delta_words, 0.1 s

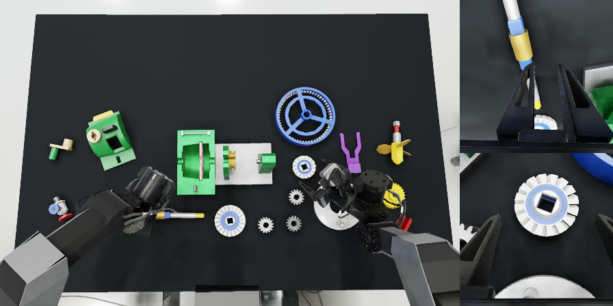R 223 820 58, -52 64 56, 73 0 68, 81. L -196 771 -31, -4 100 6, 20 -5 98, 19. Camera 853, 0 99 14, 100 0 0

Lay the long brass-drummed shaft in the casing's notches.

R right 0 open 1 L left 3 down 18 near 13 tipnear 2 ccw 6 tipright 1 close 1
